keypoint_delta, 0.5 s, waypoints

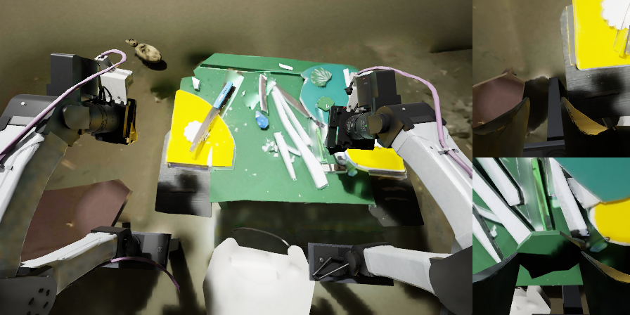R 284 620 241, 0 94 35, 100 3 -8, 64. L -267 561 240, 9 90 42, 98 0 -19, 33. Camera 727, 1 95 30, 100 -1 0

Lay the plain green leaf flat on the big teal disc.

R598511584549503495467498503 L501500501503499499494499500
